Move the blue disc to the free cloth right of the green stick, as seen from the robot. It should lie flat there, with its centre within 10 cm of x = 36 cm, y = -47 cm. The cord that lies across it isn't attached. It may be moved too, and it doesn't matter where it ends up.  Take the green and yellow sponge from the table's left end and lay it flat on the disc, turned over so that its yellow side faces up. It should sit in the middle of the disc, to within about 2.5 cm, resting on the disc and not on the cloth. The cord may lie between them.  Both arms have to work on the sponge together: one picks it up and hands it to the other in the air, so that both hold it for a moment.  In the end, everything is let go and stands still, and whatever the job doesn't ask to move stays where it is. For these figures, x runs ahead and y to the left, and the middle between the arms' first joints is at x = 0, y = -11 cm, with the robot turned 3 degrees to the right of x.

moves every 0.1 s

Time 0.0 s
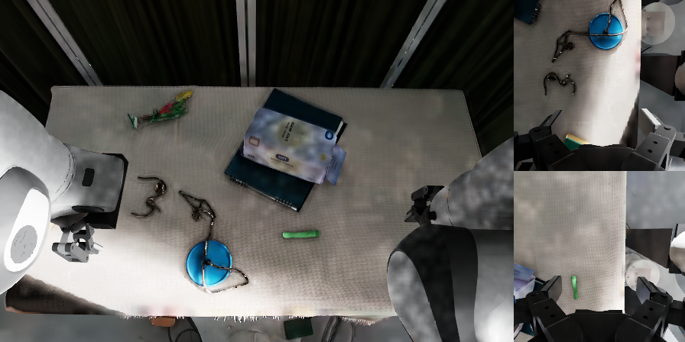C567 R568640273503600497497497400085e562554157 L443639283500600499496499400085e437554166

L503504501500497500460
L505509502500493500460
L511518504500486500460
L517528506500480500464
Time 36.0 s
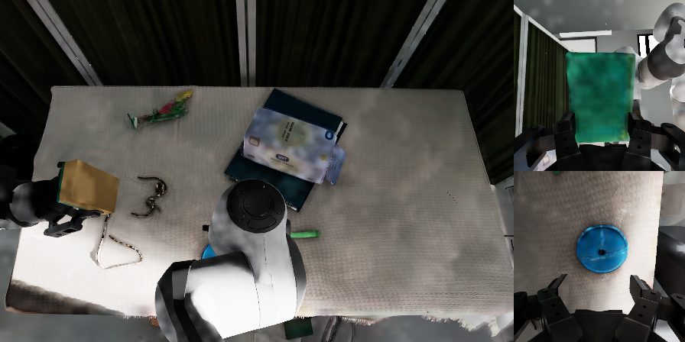C567 R488681278483599501490499401070e546548199 L437641297594465501501502400052e405566243

R471512508499503497500 L471503499498504501490
R475512508500503498500 L483503498497504501490
R471519506499504495500 L485502498497505501490
R465526502498504493500 L483502497497505501490
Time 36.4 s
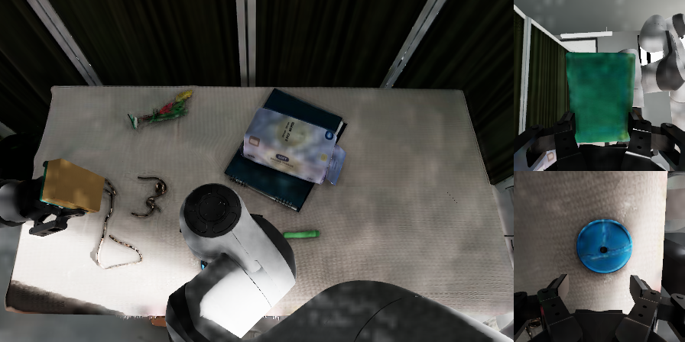C567 R483685279491600503489502401070e553550216 L432641297594465501502502400052e402568244

R464533499497503494500 L484502497498505501490
R468535499497503495500 L487502497498504501490
R475531504499502496500 L491502497497504501490
R482524509500502496500 L494502496497504501490
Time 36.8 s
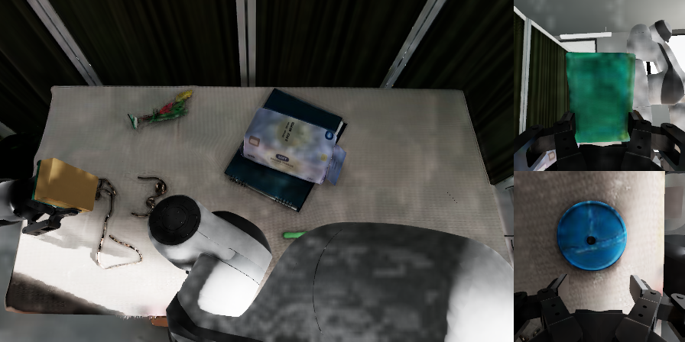C567 R476695276497600499488498401070e552556231 L429641297594465500501502400052e401569244

R486517512502502497500 L496502496497504501490
R488508513503503498500 L496502496498504502490
R489505513503503499500 L496502496498504502490
R490503513503502500500 L496502496498504502490
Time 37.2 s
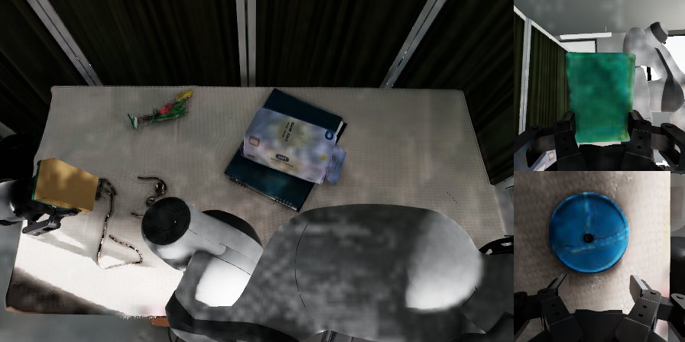C567 R474701276500600497488497401070e550560238 L429641297593464500501502400052e401569244

R491503513504502500500 L496502496498504502490
R491504513504502500500 L496502496498504502490
R490505512503502500500 L496501497498503501490
R489506512503502501500 L497500499
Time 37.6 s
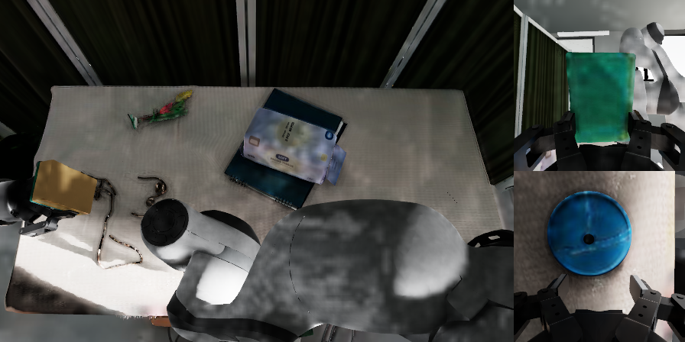C567 R474704276501600497488497401070e549562239 L429642296594466498499501400052e401569244

R489503512503502501500
R489500512504502502500
R490497513504502502500
R490495513504502502500
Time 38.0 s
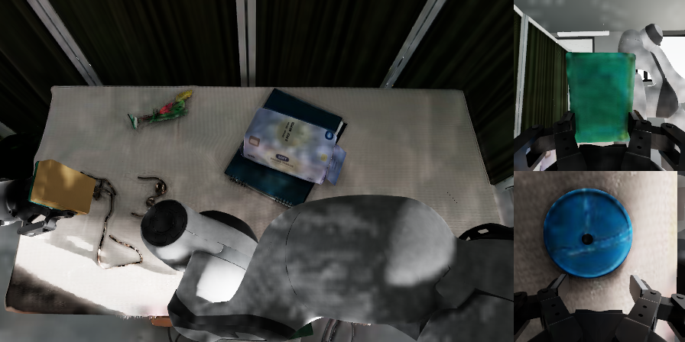C567 R474706275502600497488497401070e548563241 L428642296594466498498501400052e401569244

R490495513504502502500
R490495513504502502500
R490495512504502502500
R490495512504502502500
R490495512504502502500
R490495512504502502500
R490495513504502502500
R491495511503502502500
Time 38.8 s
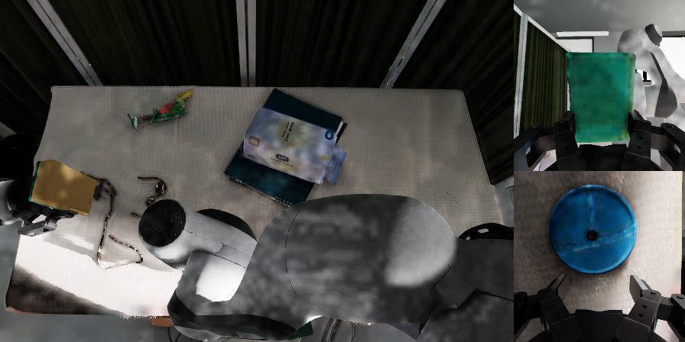C567 R473705277501600498487499401070e548563241 L428642296594466498498500400052e401569244

R493497507
R495499504
R497499503
R497499503
R497499503
R497499503
R497499503
R497499503
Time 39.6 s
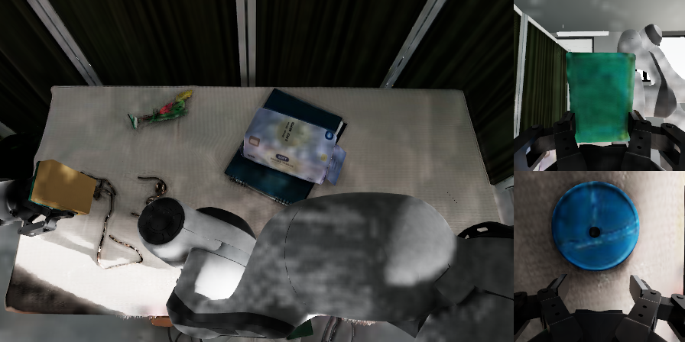C567 R472705278501600499486499401070e548563241 L428642296594466498498500400052e401569244

R497499503
R497499503
R498499502
hold
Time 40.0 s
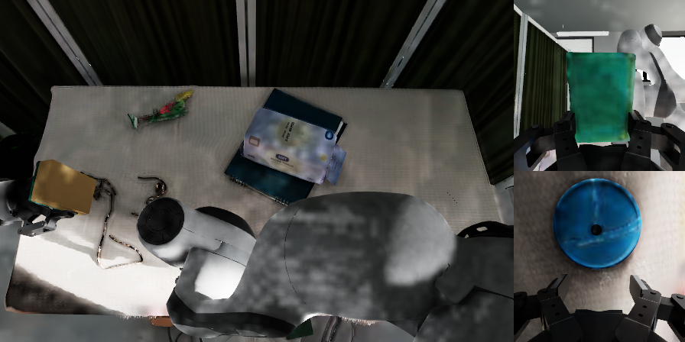C567 R471704279500600500486500401070e548563241 L428642296594466498498500400052e401569244

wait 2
R498504502
R498508502
R497510503
R497511502
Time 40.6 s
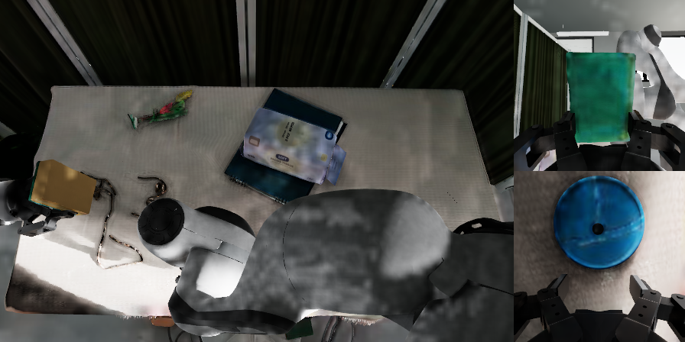C567 R471706279500600500486500401070e547564242 L428642296594466498498500400052e401569244

R497511502
R498508501
R498508501
R498508501
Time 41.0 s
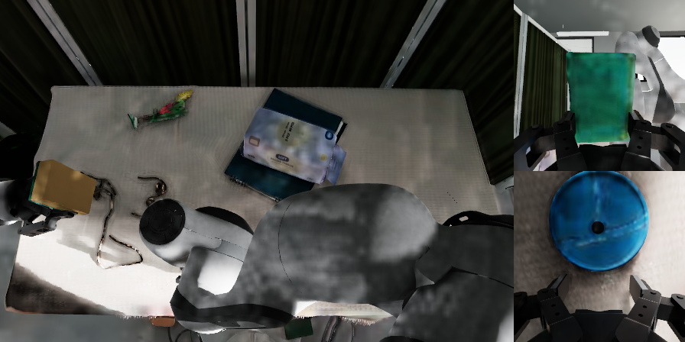C567 R471709279500600500486500401070e546566244 L428642296594466498498500400052e401569244

R499505502
R499503501
R499500502
R499499502
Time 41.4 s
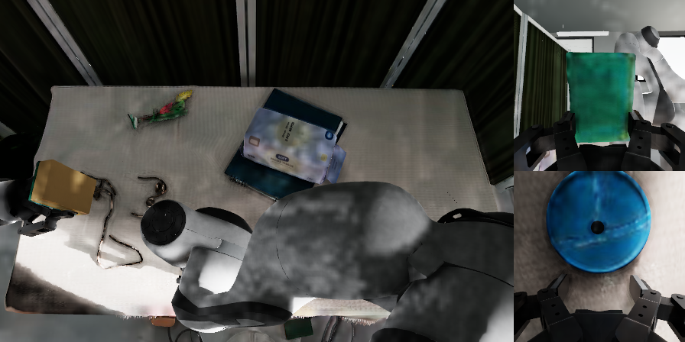C567 R471710279500600500486499401070e546567245 L428642296594466498498500400052e401569244

R499498502
R499499501
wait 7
R508495500 L503500500
R516492498 L506501500
R531492494 L511501500
R544492489501498500500 L516501500
R556492484501497499500 L522501499
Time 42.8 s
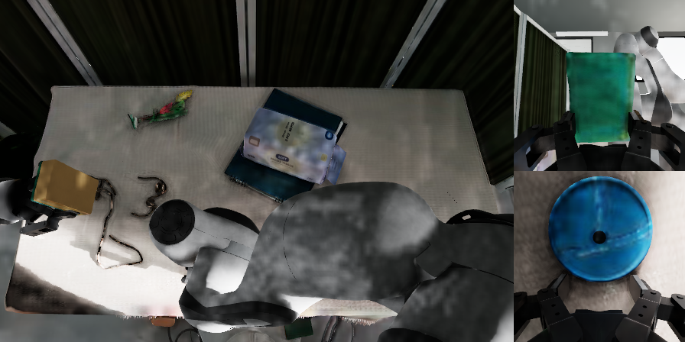C567 R475711279499600499485499401070e548566244 L430642296594465497496500400052e401569245

R562492480501496499500 L526502499
R554492481501496498500 L523501500
R555492481501496498500 L526501501500497502490
R555492482501495498500 L529501503500496502490
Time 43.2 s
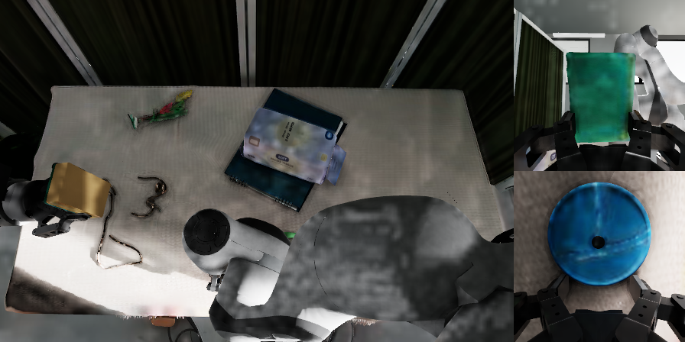C567 R487711276498600500487500401070e552561240 L435643295593464495494500400052e403569246

R548493484501495498500 L527500503501496502490
R550493485501495498500 L531499503501496502490
R551493486501495499500 L534499502501496502490
R553493487501494499500 L538499502500496503490
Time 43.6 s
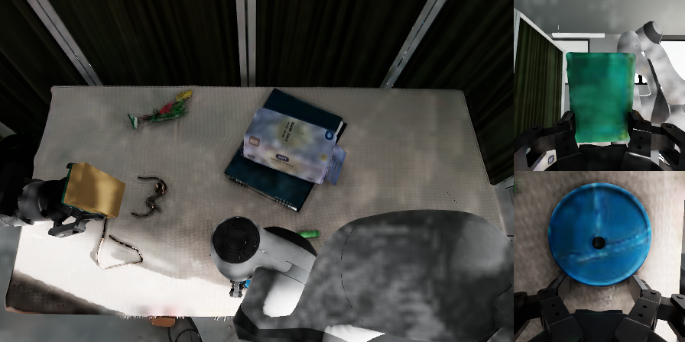C567 R498711273498600500490500400070e556558236 L442643296593463494494500400052e405568246

R555493487501494499500 L540499502500496503490
R556493488501494498500 L541499501500496503490
R555493488501494498500 L541499501501495503490
R554493488501494498500 L540500500501495503490
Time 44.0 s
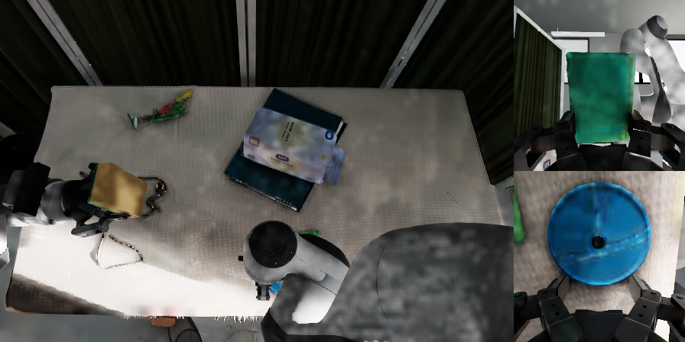C567 R511711272498600500496500400070e560555232 L452643296593464494494500400052e409566246

R553494488500494498500 L540501500501495503490
R553494488500495498500 L539501500500496503490
R553495489500495498500 L539501500500496503490
R553495489501495498500 L539501500500496503490
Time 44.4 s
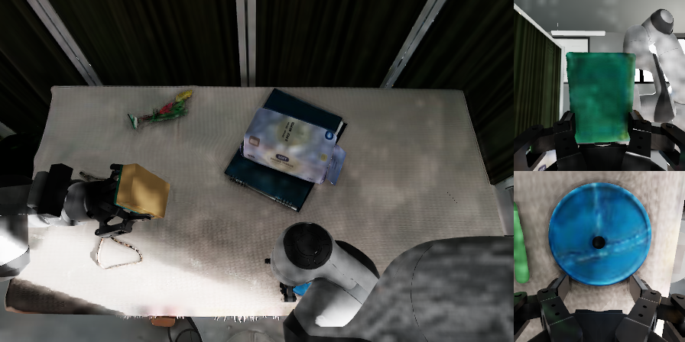C567 R524711271498600500501500400070e563553228 L462644296593464494494500400052e413564246

R553495489501494498500 L539501500500496503490
R553495490501494498500 L539501500500496503490
R554495492501495497500 L539501500500496503490
R553496494501495497500 L539501499500496503490
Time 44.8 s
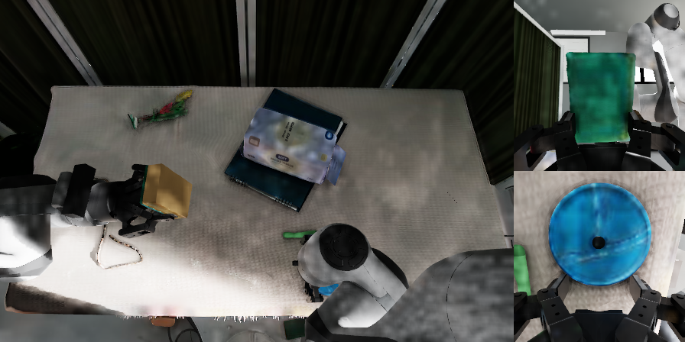C567 R536710271498600500506500400070e567552225 L472644296593463495494500400052e416563247

R552497495500495497500 L538501499500496503490
R552499497500495498500 L538502499500496503490
R553501498500495498500 L538502499500496503490
R552502500500496498500 L538502499500496503490
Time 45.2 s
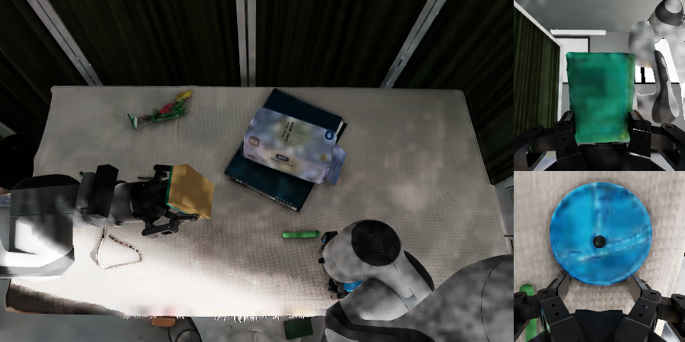C567 R549711273499600500510501401070e570552224 L482644296593463495494500400052e420562248

R550503501500495498500 L538503498500496503490
R547503503500495499500 L537503498500496504490
R545503506500494500500 L537503498500496504490
R500500500500500500500 L500500500500500500490
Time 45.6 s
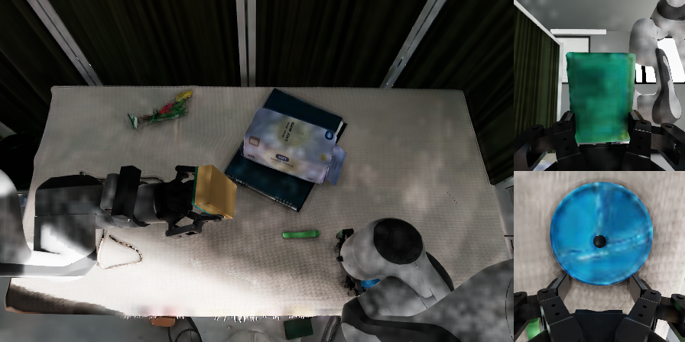C567 R558711275500600502512502401070e573552223 L491644295593463495494500400052e423562248

R500500500500500500500 L500500500
R490501496 L494500502
R492501495 L496501501
R497501495 L497502499
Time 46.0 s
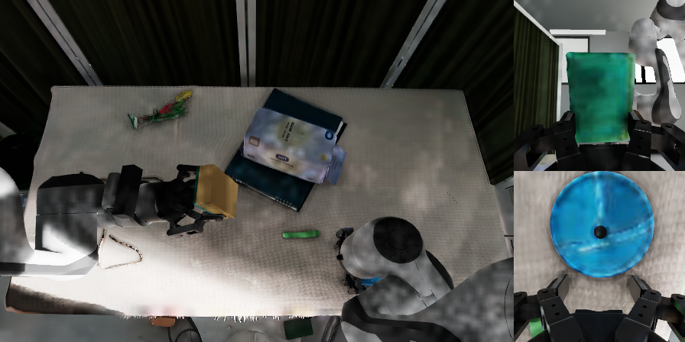C567 R557711276500600502512502401070e572552223 L491644296593462495494500400052e423562248

R500501496 L497502499
R501501496 L497502499
R501501496 L497502499
R503501496498501500500 L497502499
R504501496496501500500 L497502499
R504501496496501500500 L498502499
R504501496496500500500
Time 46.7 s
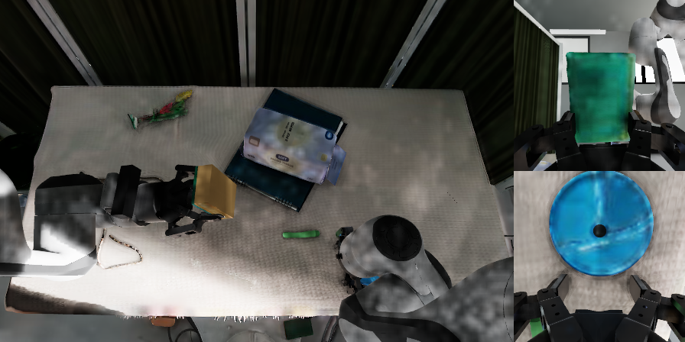C567 R556710276499600501511502401070e572552223 L491644296593463495494500400052e423562248

R504501496
R505501495
R504501495
R504501495
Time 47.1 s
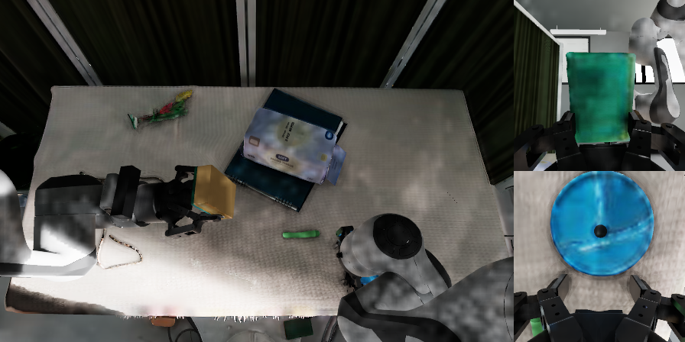C567 R556710276499600501511501401070e573552223 L490645296593462495494500400052e423562249

R504501495
R504501495
R505501495
R504501496
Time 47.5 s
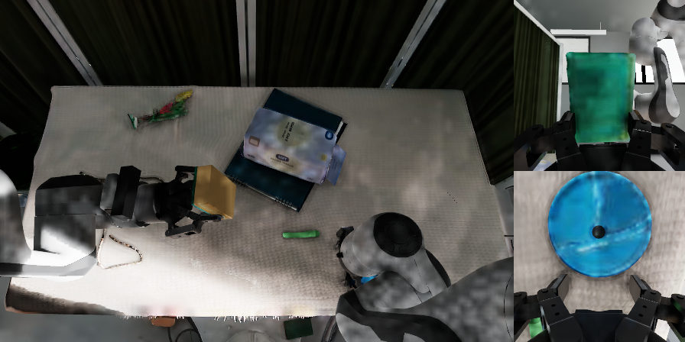C567 R557711275499600500511500401070e573552223 L490645296593462495494500400052e423563249

R503501497
R502501497
R501501497
R501501497
R501501497
R501501497
R501501497
R501501498
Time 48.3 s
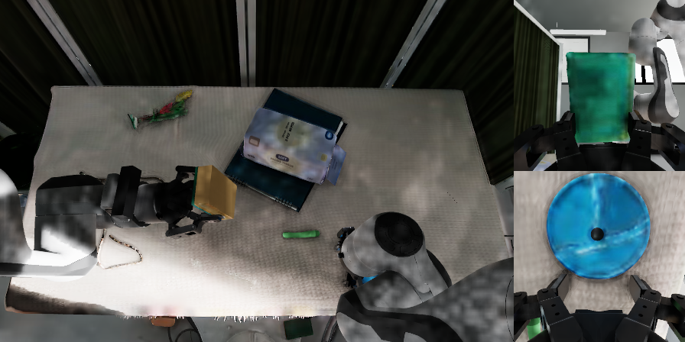C567 R557711275500600499511499401070e573552223 L491645295592462495494500400052e423562249

hold
hold
hold
R507499500501499500500 L503500500
R514497501501498500500 L505500500
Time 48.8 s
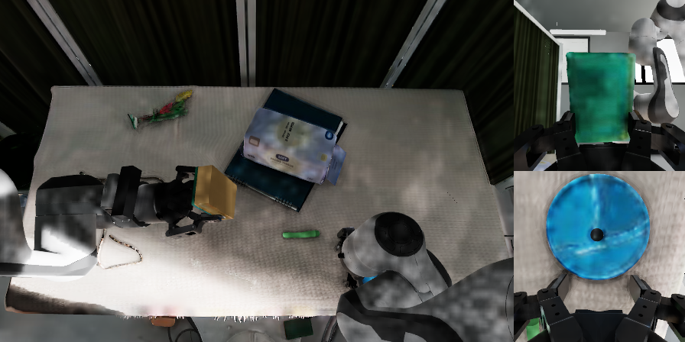C567 R558711275500600499512499401070e573552223 L491645295592462495494500400052e423562249

R522498503501497500500 L510500500
R527498504501497499500 L513501501
R529499505 L518501501
R530499506501498499500 L522502502500497501490
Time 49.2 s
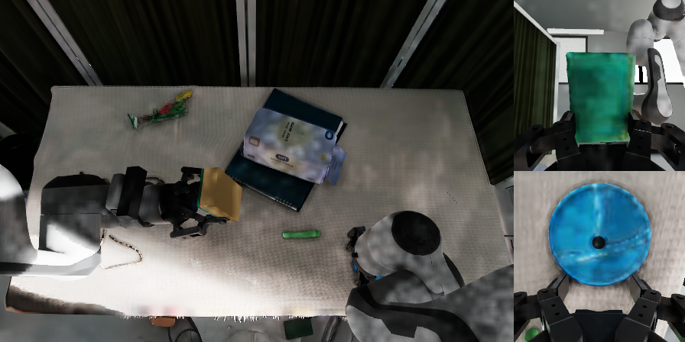C567 R565711275499600499515499401070e575552222 L494645294592463493492500400052e424562249

R531499508501497499500 L527502504500497501490
R531500508501497499500 L531502503500496501490
R530501508 L534501503501496501490
R528502508501497500500 L535501503501496501490
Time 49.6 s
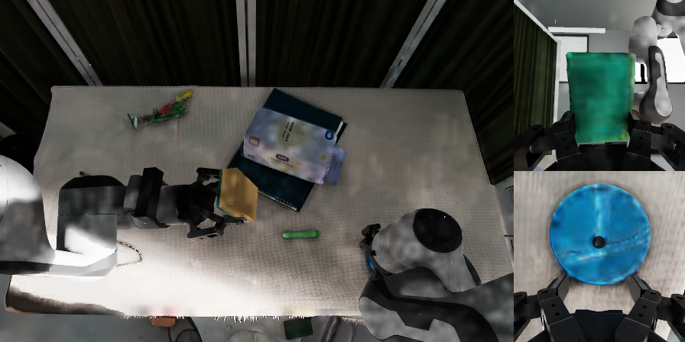C567 R572710277500600500517500401070e577552221 L500645294593463494493499400052e426562249

R514488506500498505500 L534501503501497502490
R501474505500499509500 L533501503501497502490
R494474504500500509500e465487473 L524501503501497502490
R489462503500501511515e425485466 L521500503501496501490
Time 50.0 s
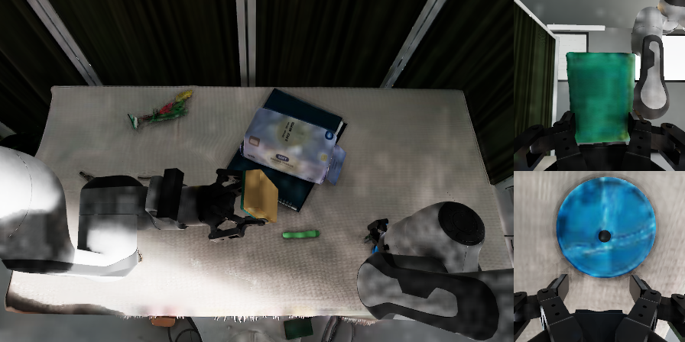C567 R574708279491600500517501401071e577551219 L510646294593464494493499400052e429562250

R489453501499501511515e400486459 L520501503500496501490
R489448500499501511514e394489456 L520501504500496501490
R486441504499501514500e396493454 L523501503501496501490
R483436509500502516500e408497456 L526501503501496501490
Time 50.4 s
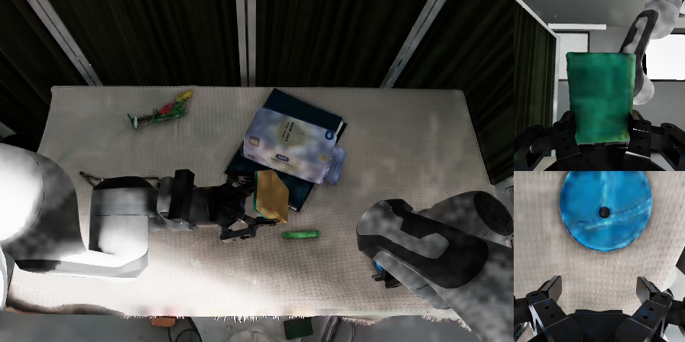C567 R568698279473596496514500401085e562548212 L515646294593464495494499400052e431562250

R488442512502501512500 L524501503501496501490
R492447511501502510500 L524502503501497501490
R491453508500503512500 L523502503500497501490
R492461505499503512500 L520502504500496501490
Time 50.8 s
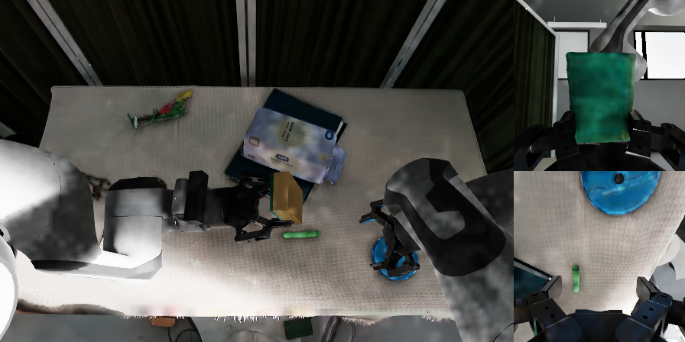C567 R563682283458591497513502401085e547548204 L522646293594465495494499400052e434562251

R491461507500504514500 L520502505500496501490
R489459508499504515500 L520502505501496501490
R489462506499503513500 L517502505501497501490
R488460507499503513500 L516502505501497501490
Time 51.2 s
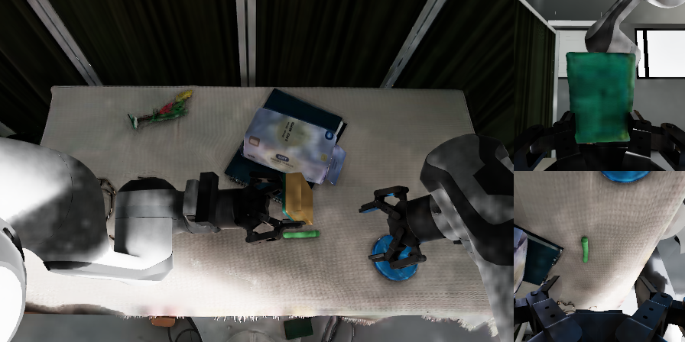C567 R559671286442582497509503401085e548548203 L526646293594466496495499400052e435562251

R486458508499503514500 L515502505500497500490
R487462506499503512500 L514502506500497500490
R486460506498504513500 L513502507501497500490
R485459507497504514500 L512502507501497500490
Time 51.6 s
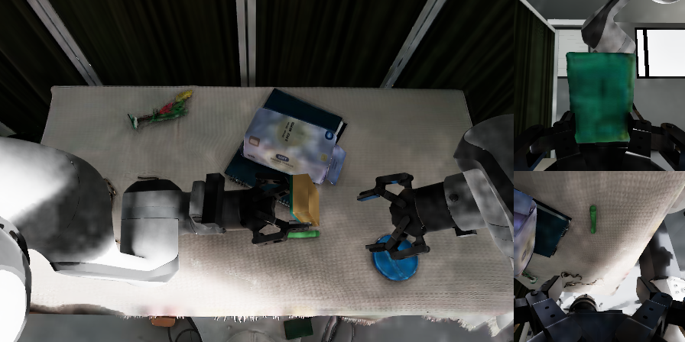C567 R554659288429571498507505400085e550547202 L529646292594466496495499400052e436562251

R486463505497504512500 L510502508501496500490
R486461507496505513500 L508502508500497500490
R485460507495505514500e510498495 L507502508500497500490
R486464506495504513500e511498495 L506502508500497500490
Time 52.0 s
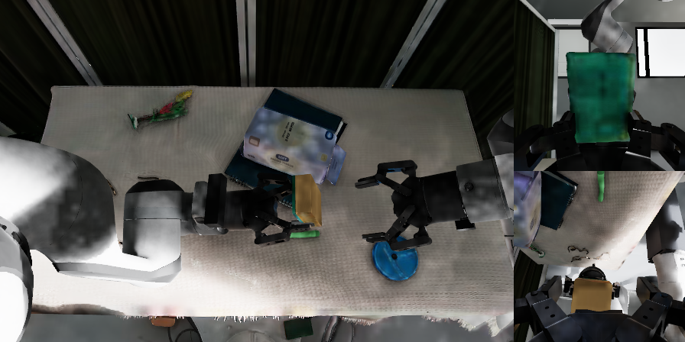C567 R549647291419558500504506400085e551547202 L530646293594466496496500400052e437562251

R485466506494504513500 L506502508500497500490
R485471507494504513500 L506502508500497500490
R485475506494503512500 L506501508
R488479506494503511500 L506501508
